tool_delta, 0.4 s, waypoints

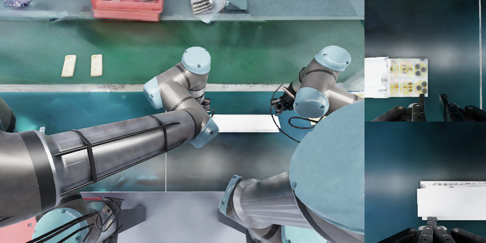R 399 689 349, 0 100 0, -100 0 0, 0. L 38 688 347, 0 100 1, -100 0 0, 26. Camera 760, 0 92 40, 100 0 0

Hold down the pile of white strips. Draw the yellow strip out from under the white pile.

R500500504500501500499 L499489509500502500499
